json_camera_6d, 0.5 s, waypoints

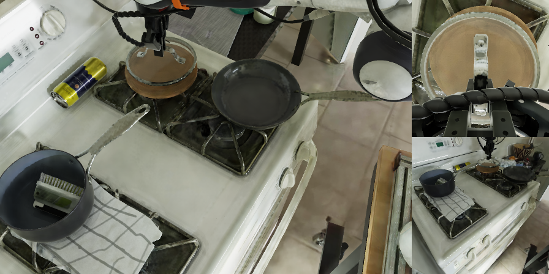R -108 -208 930, 0 57 82, 22 -80 56, 17. Camera 785, 0 -55 -84
{"arm": {"position": [-0.108, -0.208, 0.930], "rotation": [-0.976, -0.176, 0.128, 0.218, -0.803, 0.556], "gripper": 0.017}}

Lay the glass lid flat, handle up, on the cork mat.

{"arm": {"position": [-0.114, -0.201, 0.952], "rotation": [-0.961, -0.230, 0.151, 0.275, -0.802, 0.530], "gripper": 0.000}}
